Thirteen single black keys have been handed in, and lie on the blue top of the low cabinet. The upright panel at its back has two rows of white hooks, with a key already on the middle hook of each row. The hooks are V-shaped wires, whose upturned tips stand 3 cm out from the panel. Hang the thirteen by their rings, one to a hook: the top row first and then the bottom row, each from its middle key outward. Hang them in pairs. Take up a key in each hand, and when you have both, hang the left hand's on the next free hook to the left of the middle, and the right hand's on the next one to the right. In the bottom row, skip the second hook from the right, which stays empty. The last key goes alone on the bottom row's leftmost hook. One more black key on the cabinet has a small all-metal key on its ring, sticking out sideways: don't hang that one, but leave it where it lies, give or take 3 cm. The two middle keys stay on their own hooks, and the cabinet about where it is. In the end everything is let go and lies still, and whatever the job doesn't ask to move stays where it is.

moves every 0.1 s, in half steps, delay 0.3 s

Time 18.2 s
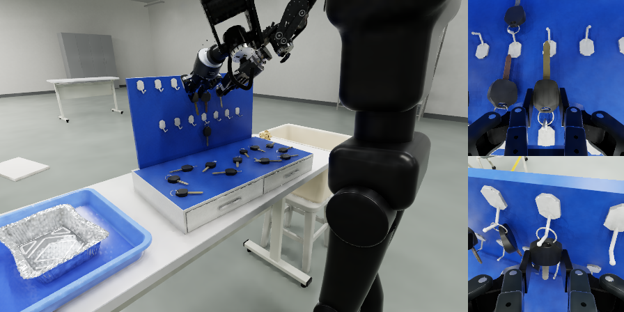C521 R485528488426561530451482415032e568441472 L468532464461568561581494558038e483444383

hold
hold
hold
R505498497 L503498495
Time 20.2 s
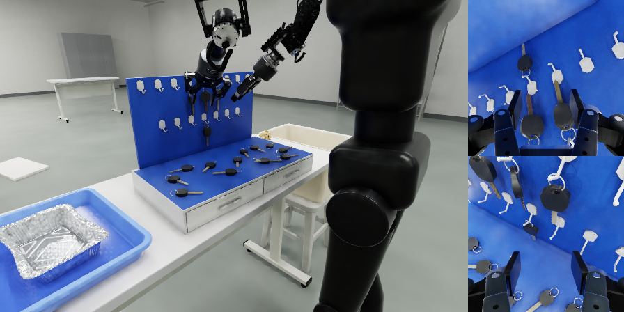C521 R498534481430569519469495405054e572437473 L476537453474582552596517522055e484432380

R521522492503494493500 L512518487489518504500
R523522491503494493500 L514518489491518504500
R523520491503492493500 L512518489491516506500
R523522493503492493500 L512518489491516506500
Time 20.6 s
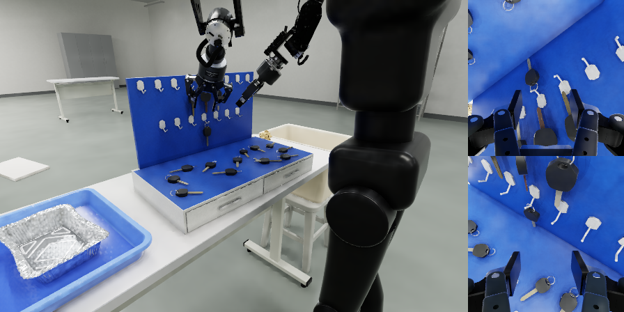C521 R502539479433572517474498404054e571438473 L478541450477585548597522507055e484431381

R521522492503494493500e502510508 L514518489491518504500
R523522491501494494500e502512508 L512518487491516504500
R521520492501494494500 L512518487491516504500
R521520494503494493500 L514520489491516504500
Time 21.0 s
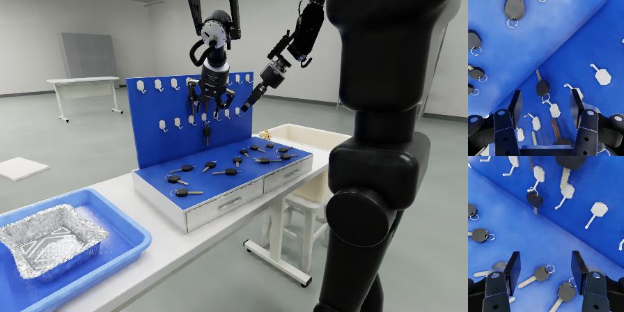C521 R505543478435575515479501402054e570439473 L480545448479587545596526494055e485431384

R523520491503494493500 L512520489491516504500
R523522491503494493500 L514520487491516504500
R523522491503492493500 L512520487491516504500
R523520491501492494500e504512507 L514520487490516502500
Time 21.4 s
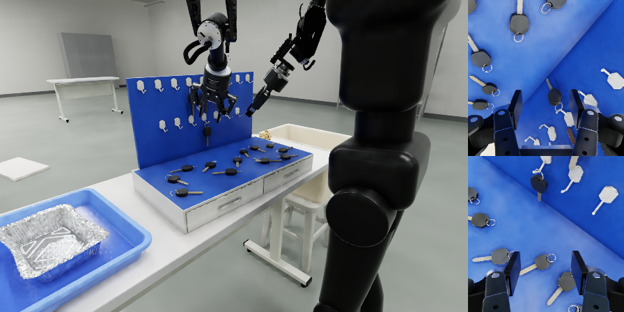C521 R509546476438577513483503402054e570441473 L482548445481589541594528482055e486431386

R523520493501494494500e504512509 L514520487491516504500
R523520493501496494500 L514520487491516504500
R523520491503494493500 L514520487491516504500
R523520491503494493500 L514520487491516504500
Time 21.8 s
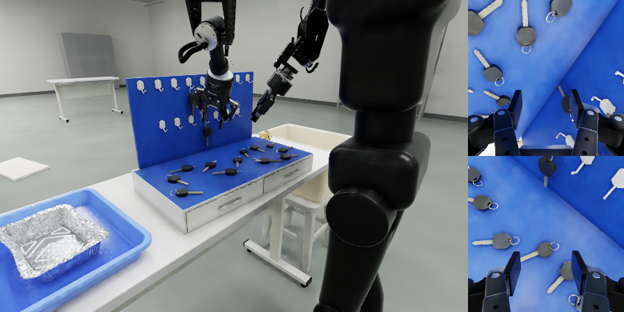C521 R513550474440579511488505401054e569442474 L484552442483591537591529470055e487432388

R523520491501494494500 L516522487490516502500
R523520491501494494500 L516522487490516502500
R523520491503492493500 L513522485489516504500
R523520491503492493500 L514522487489516504500
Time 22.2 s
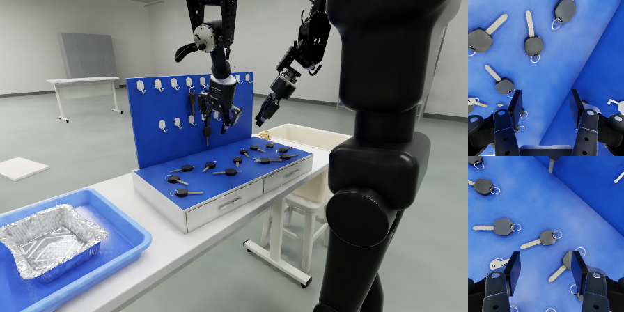C521 R517554472443582510492506400054e568444474 L487556440484593534586530458055e489433391

R525520491501494494500e504512507 L514520487490516502500
R525518491500494492500e504510507 L516520487490516502500
R523518491500494492500 L515522485491518504500
R520518490501492494500 L516522487491518504500
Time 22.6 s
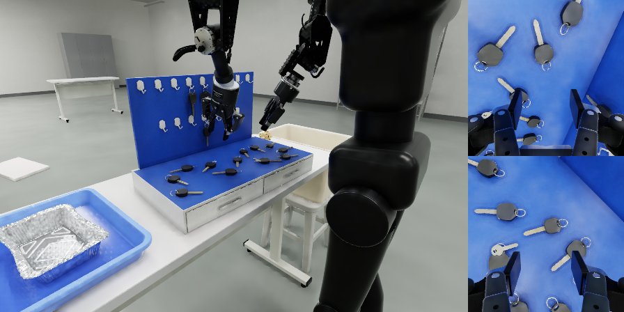C521 R521558470446584508498508400054e567446474 L489560437485595529579529446055e490434395

R524520489500492492500 L513522485488518502500e501510504
R525518491500492492500 L516520487488518502500e500510502
R524518489500492492500 L511518485489516504500
R524520489502492491500 L513520485489518504500
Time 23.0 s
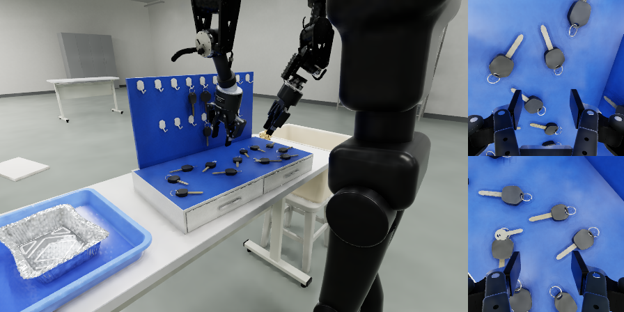C521 R525562468450587506503508400054e567447474 L492564435486596524571526434055e492436397

R524520489502492491500 L516520487488520502500
R525518491500492490500e503510505 L514520487488518502500e501514504
R523516491500492490500e506508507 L514518489488518502500e498514500
R511508496 L508514490492510502500
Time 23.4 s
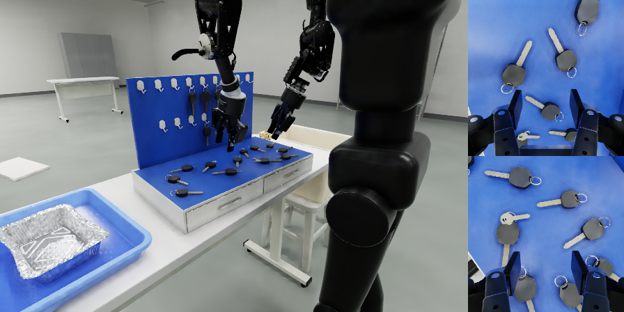C521 R529565466455589504509509401054e566449474 L494567432486597518561523424055e493438399

R511508496499496496500 L506512491492512502500
R513512495499494494500 L510514490490514502500
R515512495501492494500 L511514492490514502500e498512500
R509508496501496496500 L507508494494510501500e490510490
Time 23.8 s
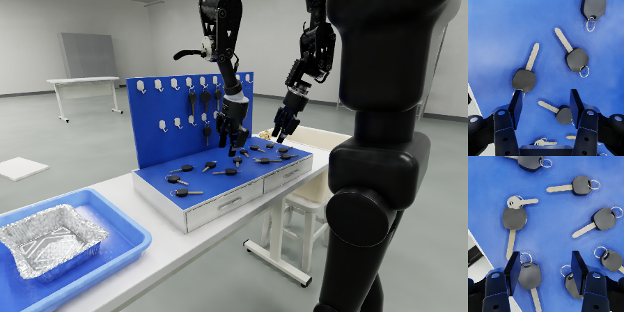C521 R532568464459591501514508401054e566450474 L495570430485598513553519417055e494440400

R510508498501496496500 L503506493494506501500
R511508496499494494500e506506507 L502508491492508502500
R511508496499494494500e508506509 L507510494492512502500
R507506496499496496500 L507510493492512502500e495512497
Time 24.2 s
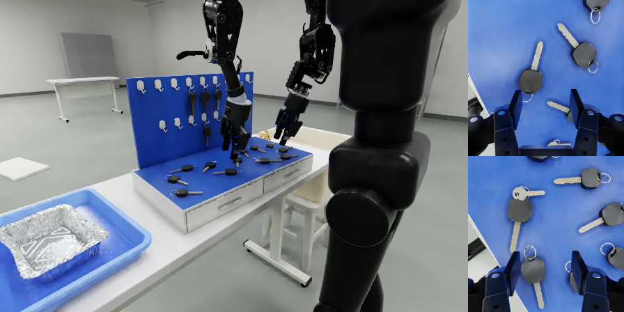C521 R534570463462592500517507402054e566451474 L496572429485598509546515412055e494442401

R506506499 L507506494494508499500e490512490
R506506499499496496500 L500506492494504499500
R507506496499494494500 L499506494494508501500
R506506499501494496500 L505506497494510501500
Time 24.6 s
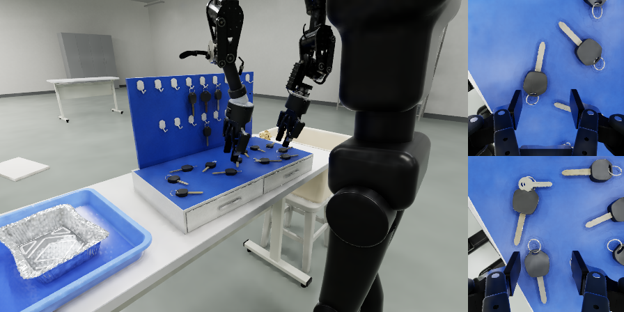C521 R536571462465594498521506402054e566452475 L497573428484599506538511408055e495443402

R504504499501496496500 L505506495494508501500e494510493
R506504501e507504507 L505504495494506501500e490512490
R504504499500496498500e510504508 L500504492494502501500
R502504500500498498500 L501504494496504501500
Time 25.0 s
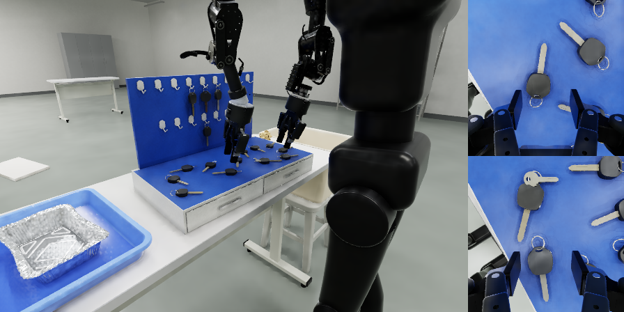C521 R537573461469595497524505403054e566452475 L498574428483599503532508406055e495444402

R502502500499498496500 L502504498496506499500
R502502500 L503504495496504499500
R502502498500496498500 L502504498496506501500
R502504498499494496500 L503504495494506501500
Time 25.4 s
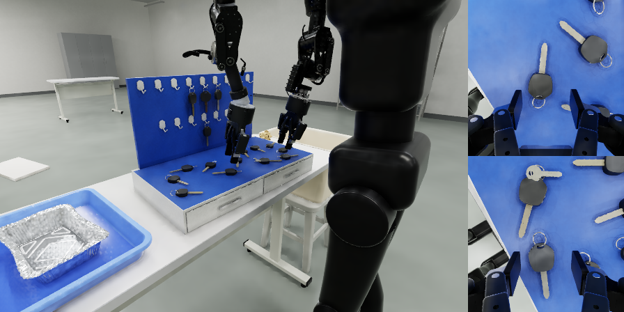C521 R538574461471596496526503403054e566453475 L498574427483599500530505405055e495446402

R502504500499492494500 L504504497494506501500
R502504502499494494500 L504504497494508501500e503508504
R502504502499494494500e505504505 L501504496494508499500e502508502
R502504502499494494500e507504507 L501504496494506499500
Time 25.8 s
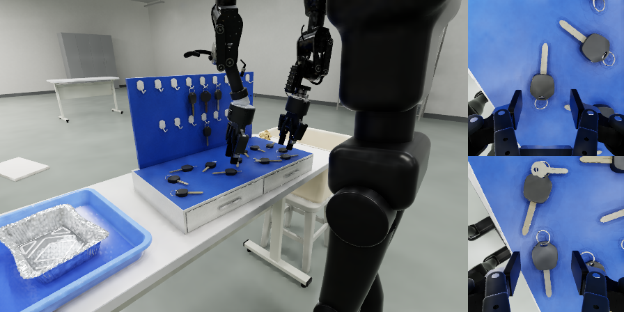C521 R539574460474596493529501404054e566453475 L498575427482598498527503404055e496446403

R500504500499496496500 L502502498494506501500
L504502497
hold
hold
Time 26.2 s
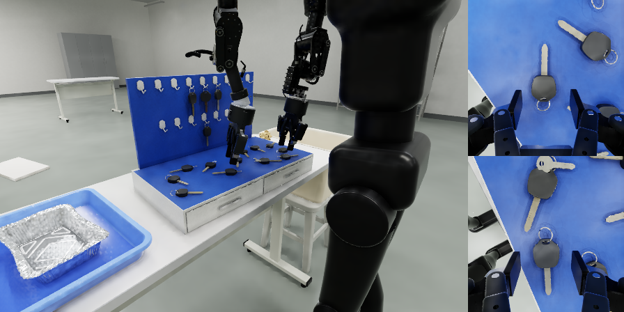C521 R539575460478597492533500406054e566453475 L498575427481598495522499402055e497447404

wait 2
R500508500 L502510498
R500518500 L502518498
R502524500 L504526497
R500526500 L504528497
